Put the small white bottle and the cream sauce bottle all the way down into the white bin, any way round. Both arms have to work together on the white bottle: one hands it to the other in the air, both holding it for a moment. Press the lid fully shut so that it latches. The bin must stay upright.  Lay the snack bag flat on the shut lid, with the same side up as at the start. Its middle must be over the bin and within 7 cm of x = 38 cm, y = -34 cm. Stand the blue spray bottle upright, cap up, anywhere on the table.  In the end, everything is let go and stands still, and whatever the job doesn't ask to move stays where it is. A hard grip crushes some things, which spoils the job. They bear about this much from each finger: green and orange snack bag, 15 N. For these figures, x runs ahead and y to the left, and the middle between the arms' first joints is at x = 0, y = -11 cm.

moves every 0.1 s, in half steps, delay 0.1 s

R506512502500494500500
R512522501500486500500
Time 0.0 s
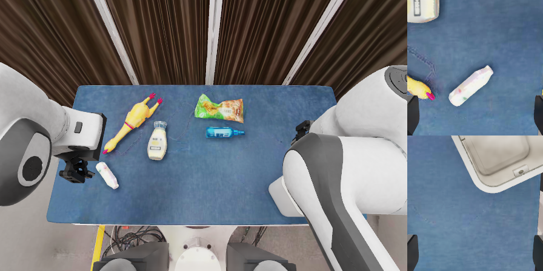C568 R564638284500600500498500400085e560555166 L436638287500600501498501400085e435554168

R529556503500468500500
R547588506500452500500
R559614507498442499500
R560626508498438499500
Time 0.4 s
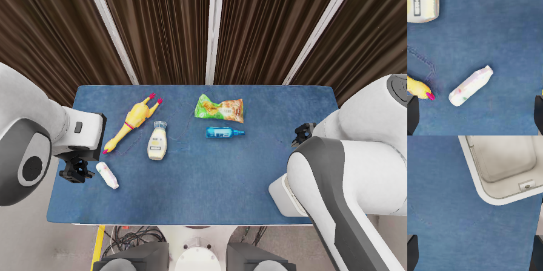C568 R569644285499600501513501401085e561554167 L436638287500600501498501400085e435554168

R546606507497448498500
R532580507497458498500
R515548506499472497500
R505526506499484497500
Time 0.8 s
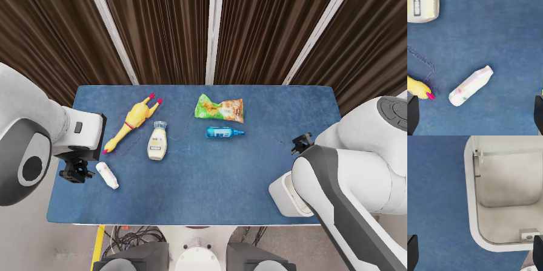C568 R576658285499600500536500407085e564551174 L436638287500600501498501400085e435554168

R499514504501490498500
R499510502501494498500
R501510503
R501510503
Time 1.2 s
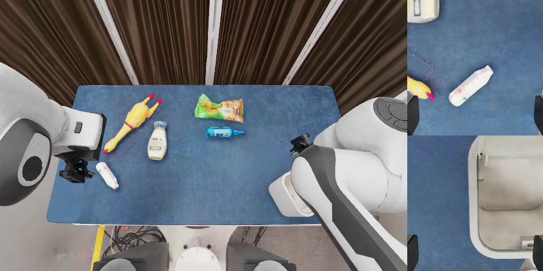C568 R576659286499600500540500408085e564551176 L436638287500600501498501400085e435554168

R500510500
R500508500
R500506500
hold
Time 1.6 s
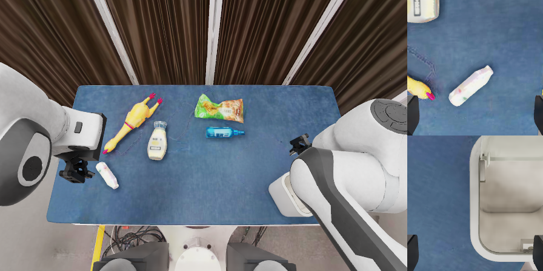C568 R576660286500600500541500409085e565551176 L436638287500600501498501400085e435554168

hold
hold
hold
hold
R500514500500500500460 L494514501500506500485
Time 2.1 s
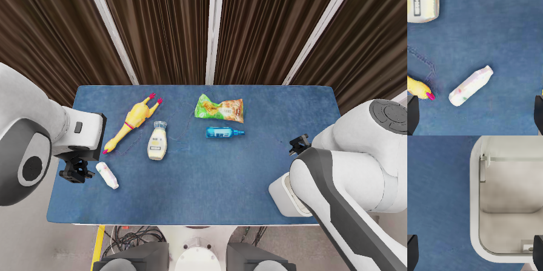C568 R576661286500600500541500409085e565550177 L436638287500600501498501400085e435554168

R500528500500500500460 L486528503500514500485
R500546500500500500463 L468570507500532500489
R501560498498500499472 L452608510497548501500
R499562497498500499481 L440644510497562501500
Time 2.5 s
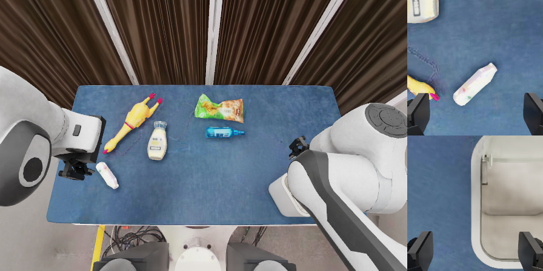C568 R576664286500600501541501409059e565550179 L434642288499600502490502401070e435554170

R501558498498500499490 L436662512496570499500
R500552500 L438670513496576499500
R500546500 L438670513494578501500
R500540500 L439662514494576501500
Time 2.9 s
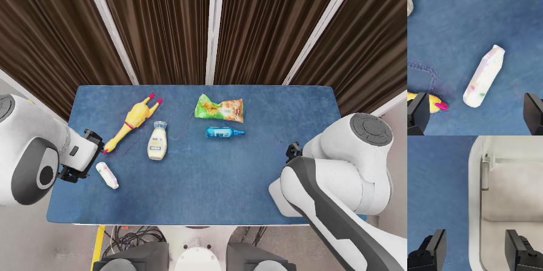C568 R576673286500600500542500409045e565548185 L423663290500600503457502410070e431550181

R500538500 L441656515494572501500
R502526501 L454626514494558501500
R502514501 L463600511495544504500
R502506501 L479562510496528502500
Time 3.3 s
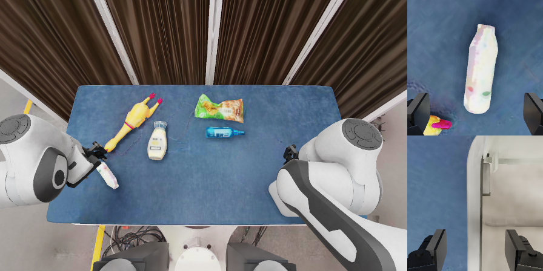C568 R576678286500600500542500409045e565548189 L415683291501600501431502428070e429547200

L490532510499516502500
L496514512500510500500
L500506510
L500504507
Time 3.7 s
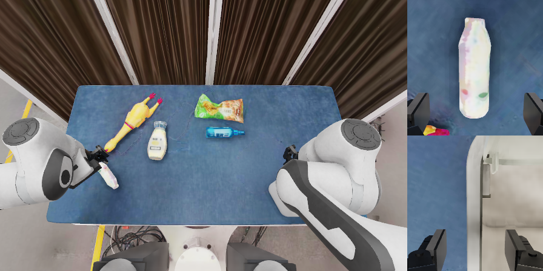C568 R576678286500600500541500409045e565547190 L413689292500600500425500434070e429547208

L499506504
L501506503
L501506503
L502506501
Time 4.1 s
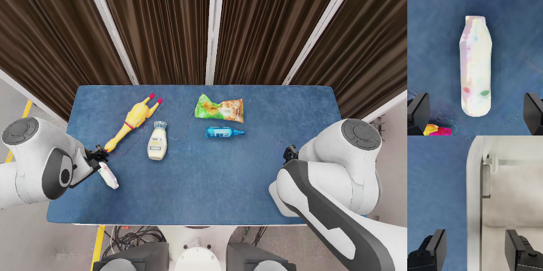C568 R576678286500600500541500409045e565547190 L413689292500600500424500435070e428547209

hold
hold
hold
hold
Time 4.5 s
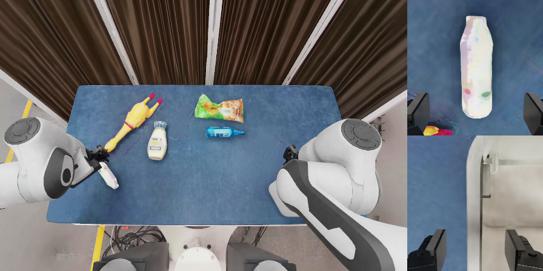C568 R576678286500600500541500409045e565547190 L413690292500600500424500435070e428547210

hold
R500500500500500500460 L500514500
R500500500500500500460 L499530502
R500500500500500500460 L497560501
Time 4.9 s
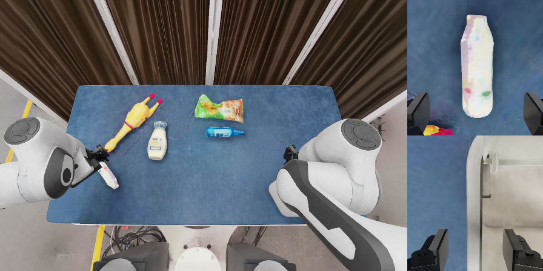C568 R576678286500600500541500409037e565547190 L413690293500600500424501435070e429547211

R500500500500500500467 L497586498
R500500500500500500476 L498596496
R500500500500500500485 L496596495
R500500500499500502491 L496584495
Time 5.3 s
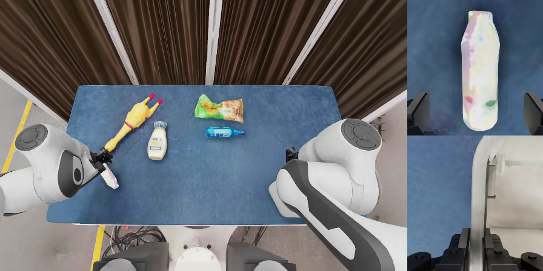C568 R576678286500600500541500409008e565547190 L413700293502600501424502435070e430549222

R500500500499500502492 L498572499
R500500500499500502492 L501556506
L501548506
R496498502 L498530506
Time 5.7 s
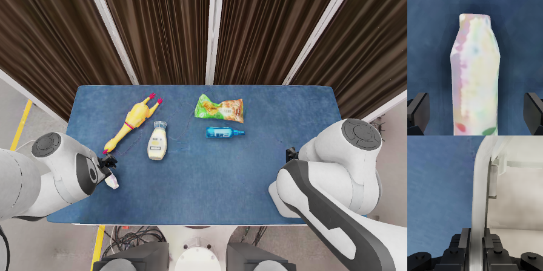C568 R576678286500600500541500409008e565547190 L413710292500600500424500435070e433553235

R494496505 L497518505
R490496508 L498508503
R486496513 L499502504
R485496514
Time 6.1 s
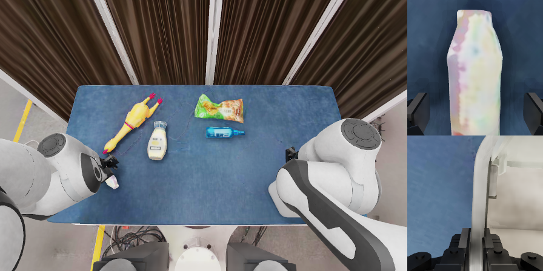C568 R576678286500600500542500409008e565547191 L412713292500600500424500435070e434555239

R484496516
R484498516
R483500515
R484500513
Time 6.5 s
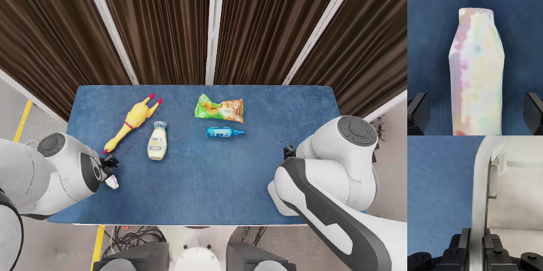C568 R575678288501600500543500410008e566547192 L412713293500600500424500435070e433555240

R486500510499506502492
R485498507501506503492
R487500505501506503492
R487498505501506503492
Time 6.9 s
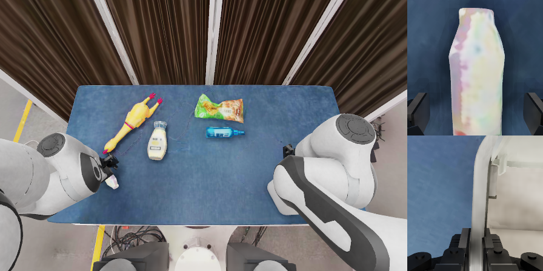C568 R575678289501600500544500410008e566547193 L412713293500600500424500435070e433555240

R487498505501506503492
R489498505
R492500504
R496500502
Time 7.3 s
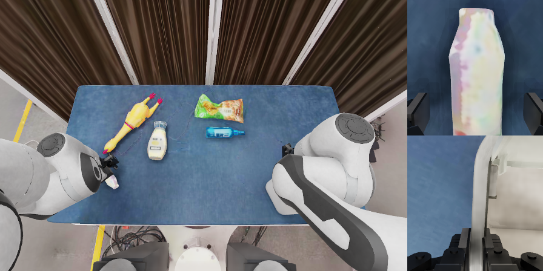C568 R574678289500600500542500409008e565547193 L412713293500600500424500435070e433555240

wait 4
R502500501
R502500504
R503500507
R503500507
R503500507
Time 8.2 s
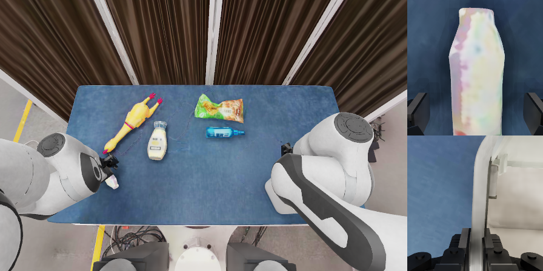C568 R573678290499600500541500409008e565547194 L412713293500600500424500435070e433555240

R502500504
R502500504
hold
hold
R502500501498500499540 L500500500500500500460
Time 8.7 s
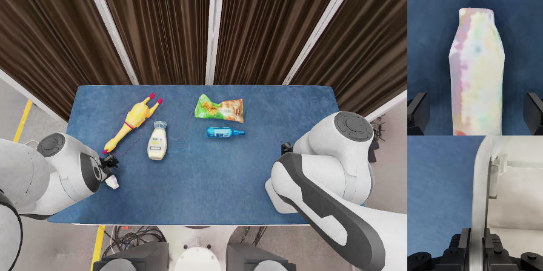C568 R573678290499600500541500409008e565547194 L412713293500600500424500435070e433555240

R502500501498500499540 L500500500500500500460
R500500500498500499540 L500500500500500500460
R501502498498500499540 L500500500500500500460
R501502496498500499535 L500500500500500500460
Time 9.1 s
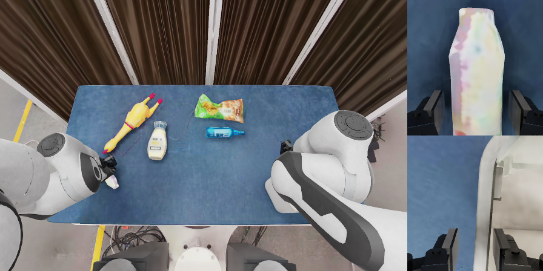C568 R573678291500600500541500409031e565547195 L412713293500600500424500435044e433555240

R501502496500500500526 L500500500500500500460
R501500496500500500518 L501500498500500500464
R501500496500500500510 L501500498500500500465
R501500496 L501500498500500500465
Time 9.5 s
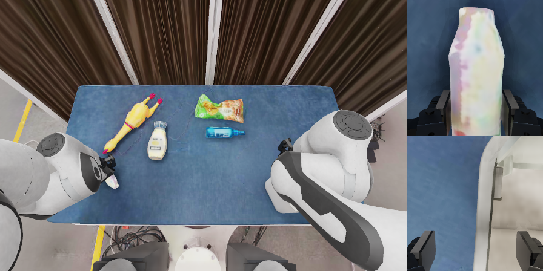C568 R573678291500600500541500409061e565547195 L412713293500600500424500435035e433555240

R501500496
R501500496
R501500496
R501500496
R501500496
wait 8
R501482498 L501482498
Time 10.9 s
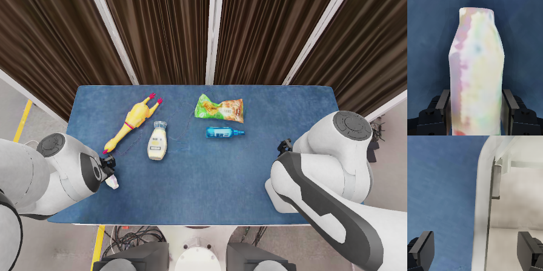C568 R573679290500600500541500409062e565547195 L412713293500600500424500435035e433555239

R503466499 L501464498
R498436499 L519430504496494495490
R496410502 L540400506494488488490
R455402520500502510500 L591392517488474472490
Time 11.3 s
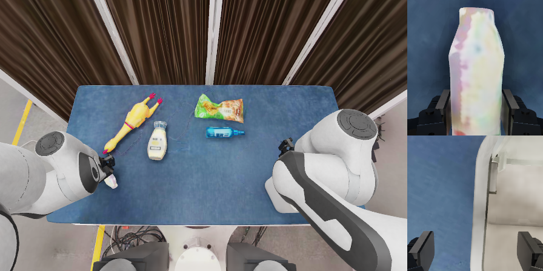C568 R573674290499600500541500409062e565547191 L413710293500600499423500436035e433554236

R413404535501502520500 L628394525481462460490
R369418548500502532500 L654404534477456452490
R343432555498502538500 L667414540475452449490
R335440559497502539500 L669422541472452449490
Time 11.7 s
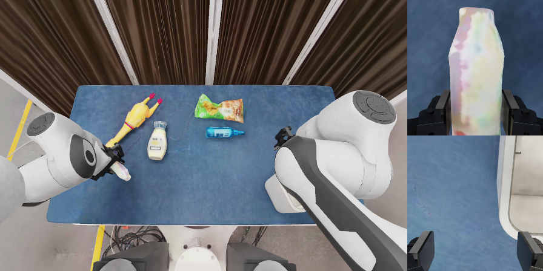C568 R562661294489599503539507408062e567549184 L431696296520598494436509424035e433549223

R336446562497504539500 L667426543470452448490
R336448564495504538500 L665426543469452450490
R337450567494504540500 L662424544469452450490
R341454568495502538500 L661426545468454448490
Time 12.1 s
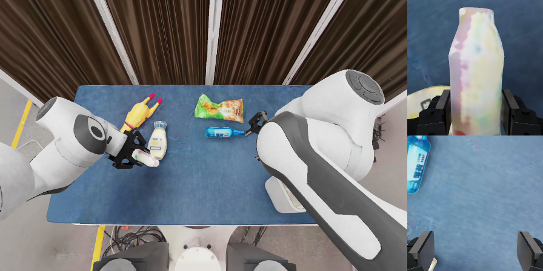C568 R538651301469595505535516408062e569548187 L457685302548587491459514410035e435549222

R347456567495502535500 L662428547468454448490
R380468558495500528500 L657432548468456451490
R407478550497498522500 L652434547468458451490
R442492538498498513500 L619446539473468462490
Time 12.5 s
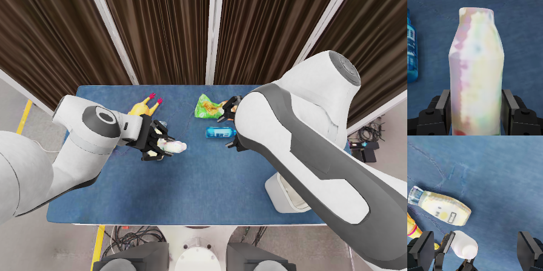C568 R518644308454588505530521407062e568547194 L482675307571570496485510402035e438549224

R466498528499498509500 L590458531477478470490
R478502521498496506500 L550470522484488481490
R483502517 L525478517488494489490
R484502516 L510484514490496493490
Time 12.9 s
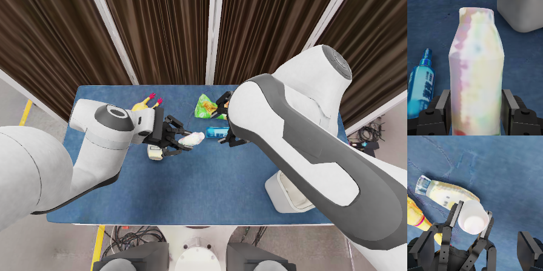C568 R514643310451587505529521407062e567547197 L495671310580560500498503400035e440550226

R484502516 L506484512492498494490
R486502513 L506484512492498494490
R490504510 L508486510492500494490
R494502505 L505488511493500495490
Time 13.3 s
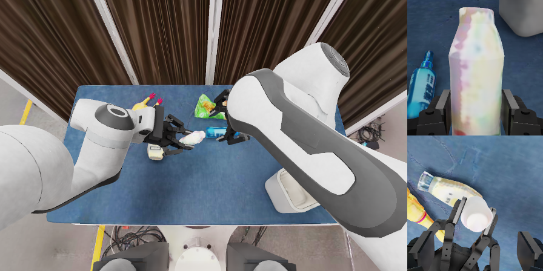C568 R513643312449586504529522407062e566547199 L496670311581559500499502400035e440550226

L500494507
L495498504
R501498496 L493500500
R502498497 L494502498
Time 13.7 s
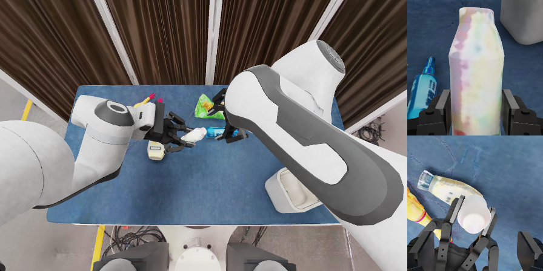C568 R512644312449586503530521407062e565547201 L497669312582557499500499400035e440550227

R502498497 L496500495
R502498497 L498500496
R502498497
R502498497
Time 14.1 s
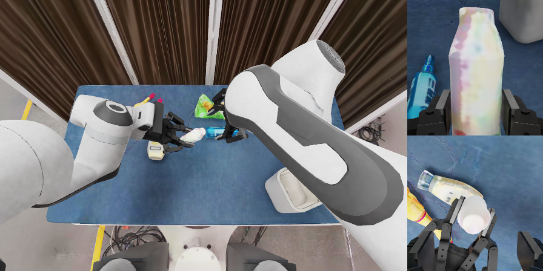C568 R512644312449586503530521407062e565547201 L496669312582557499499499400035e440550228

R502498497
R502498497
R501498496
R501498496
R501500496
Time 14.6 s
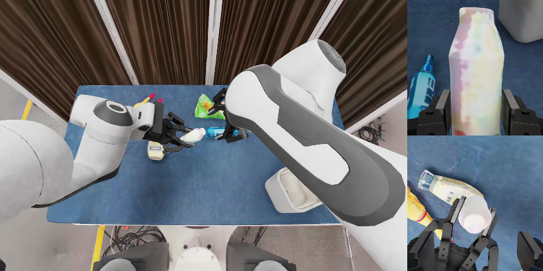C568 R512643313449586503530521407062e565547201 L496669312582557498499499400035e440550228

R501502496
R501502496
R502502497
hold
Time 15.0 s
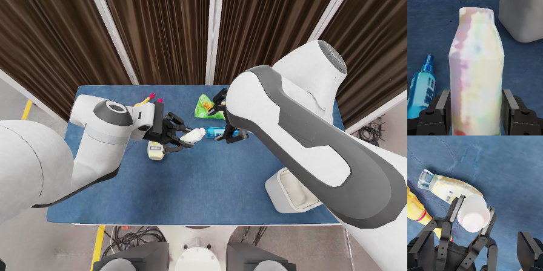C568 R512643312449586503530521407062e565547200 L496669312582557498499499400035e440550228

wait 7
R488516504
R477532506
R464550507
R454566514
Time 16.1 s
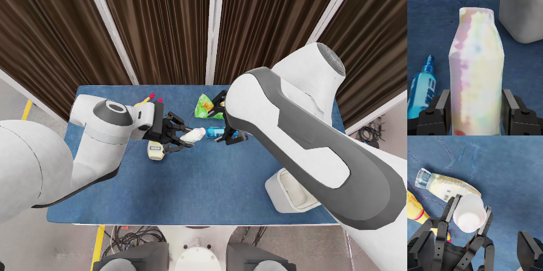C568 R511644311449586503530521407062e565547201 L496669312582557499499499400035e440550227

R455568515
R461562517
R473544518
R485526519
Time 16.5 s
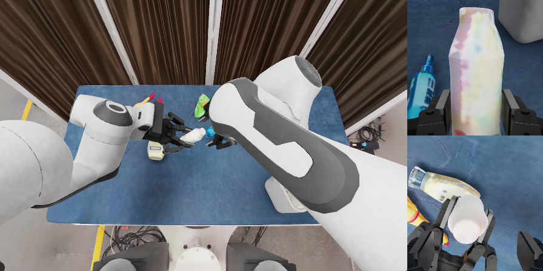C568 R506652311449586502530520407062e563547205 L496669312582557499499499400035e440550227

R490514518
R493508517
R493506517
R493508517
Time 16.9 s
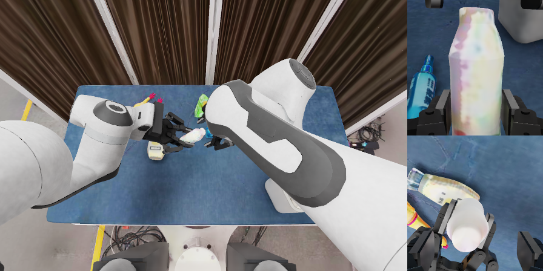C568 R505654311449586502530520407062e562547207 L496669312582557499499499400035e440550227

R493508514
R495508511
R497504508
R498500506
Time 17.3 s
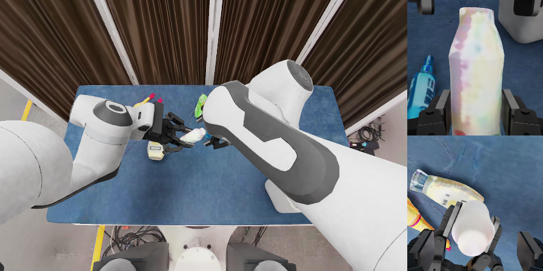C568 R504655312449586503530521407062e561547208 L496669312582557499499499400035e440550227

R499498504
hold
hold
hold
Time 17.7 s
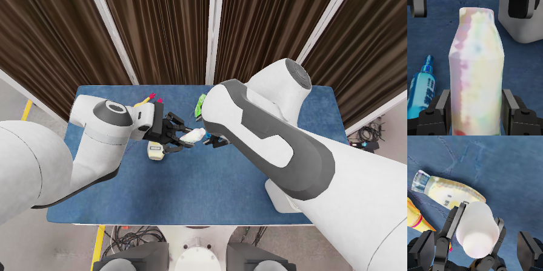C568 R504655313449586504530522407062e561547208 L496669312582557499499499400035e440550227

hold
R501500498498500499460
R501500498498500499460
R501500498498500499460
R501500498498500499460
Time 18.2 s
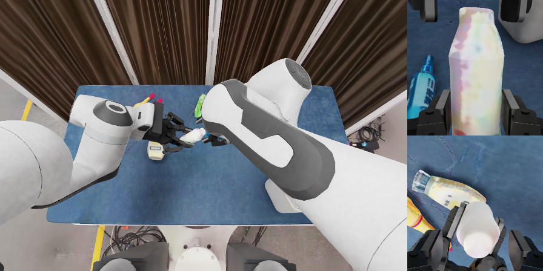C568 R504655313449586504530522407046e561547208 L496669312582557499499499400035e440550227

R501500498498500499460
R501500498498500499467
R503498499500502500474 L504500498
R503498499500502500474 L504500498
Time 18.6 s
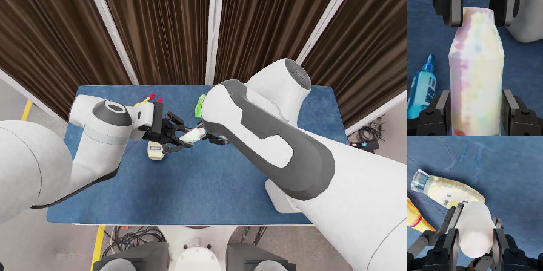C568 R504655313449586503530521407026e561547208 L496669312582557499499499400035e440550227

R503498499500502500474 L504500498
L504500498
L504500498
L504500498
L504500498
L504500498
L504500498
L504500498
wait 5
L503500499501500498540
L503500499501500498540
L503500499501500498540
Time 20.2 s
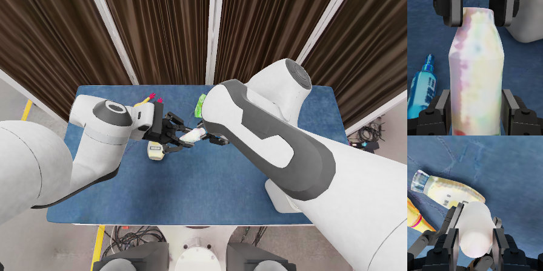C568 R504655313449586503530521407026e561547208 L496669312582557499499499400040e440550227

L499500502501500498537
L492500504500498500528
R497498498 L492500504500498500520
R497498498 L492500504500498500511
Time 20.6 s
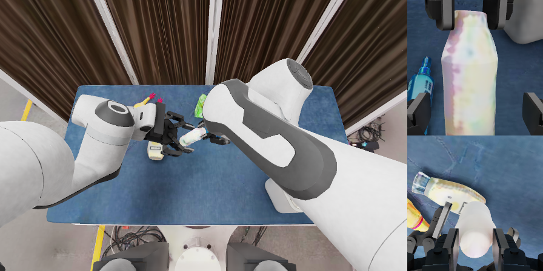C568 R504655313449586503529521406026e561547208 L497669311582557498498499400073e440550227

L492500504
L492500504
L495500504
L496500502
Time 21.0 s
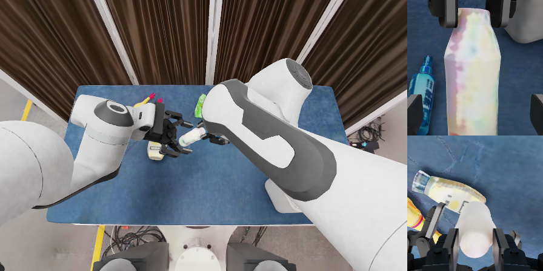C568 R504654313449586504529521407026e561547208 L497669312582557498499499400080e440550227

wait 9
L487490501
L473480501
L438468508494494508500
L412458515487486515500
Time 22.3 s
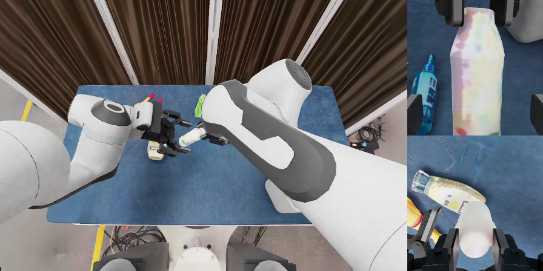C568 R504655313449586504529521407026e561547208 L494668313582558499499499400080e439550226

L415478529471472528500
L431500540461460539500
R515498493499500497490 L452526552454452549500
R530494484499500494490 L467542562452448555500
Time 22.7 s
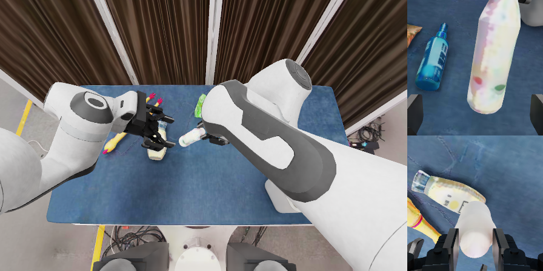C568 R504655313449586504530521407026e561547208 L481665316573568501514487402080e437549222

R568484465499500487490 L475552568450446558500
R602474444499502480490 L478558575450446558500
R632464426497504476490 L477562579450446558500
R646458409495504475490 L475564582450446558500
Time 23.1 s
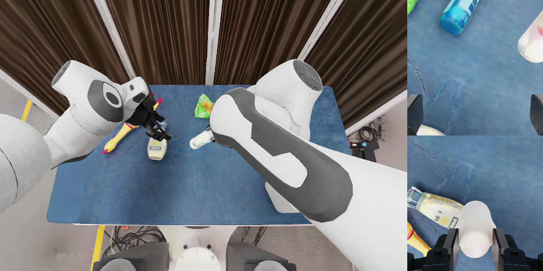C568 R514654310457590504533520408026e564547202 L475670322552585497544470415080e439550226

R653454402495506472490 L474566587452446559500
R653456399495506472490 L475564585450446558500
R653458399496506471490 L474562584450446558500
R650460399496506471490 L471562584450446558500
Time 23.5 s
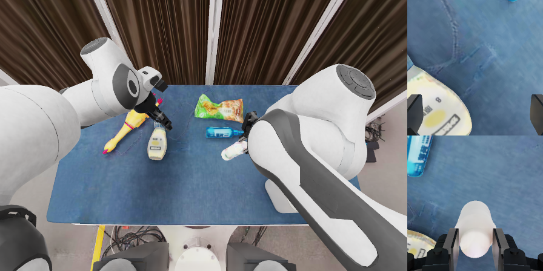C568 R537648298471596504536515408026e569549184 L470677330529594484573468439080e444555238

R651464400498506467490 L470562586449446560500
R650468402498506464490 L470564586451446561500
R646474404497506462490 L471562587451450561500
R641480408498506460490 L474562587453452560500
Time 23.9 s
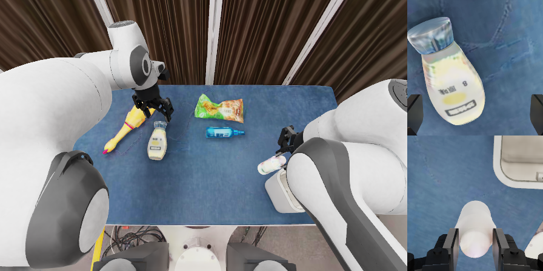C568 R561644286488599504538508408026e568555166 L464684337511593464593477470080e450567255

R611488424497504466490 L481554577463464550500
R584494439498504472490 L487548569472472541500
R548496458495502482490 L494534551483484527500
R525498474495502489490 L497522539492492519500
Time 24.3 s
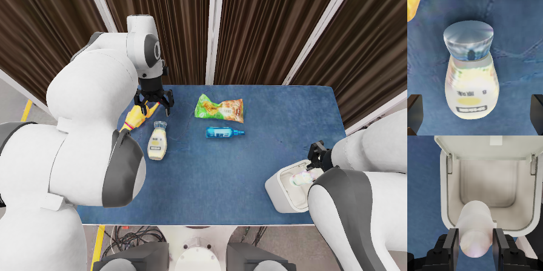C568 R577642277504600506537504407026e564561155 L461690344501585447599494492080e455584269

R513498482495502494490 L500510532498498513500
R510496485493502495490 L501504523500498510500
R509496487493502495490 L502502518502500508500
R511496488493502495490 L501504516500500507500
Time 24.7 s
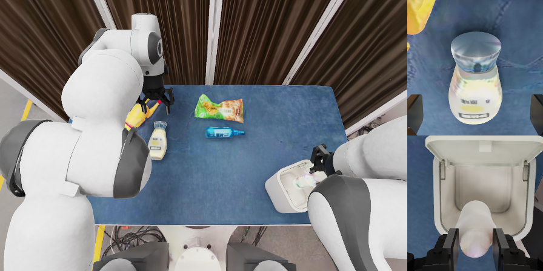C568 R578642275506600506537503407026e563563153 L460692347499584446600497494080e455590273

R510496490495502497490 L503506514500500507500
R507494493 L503506509
R504494498 L503506507
R502494501
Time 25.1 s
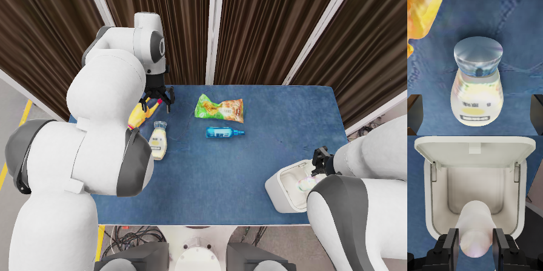C568 R579642274508600504536500407026e561562153 L461692348497584445600500494080e456592274

R501494503
L501496498
L499496497
L499496497
